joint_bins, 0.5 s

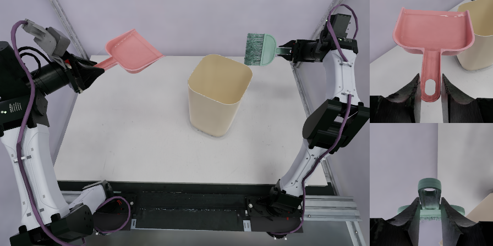R joints -15 118 121 -49 -22 82, 539 -355 262, 72 19 -66, -68 5 -73, 24. L joints 21 62 84 -35 62 17, 284 260 427, 75 -66 -11, -67 -74 -11, 27. Camera -122 13 835, 50 2 -87, 2 -100 -1

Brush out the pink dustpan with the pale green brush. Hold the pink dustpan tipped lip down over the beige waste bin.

128 116 110 160 114 118 0 89 176 198 72 112 162 0
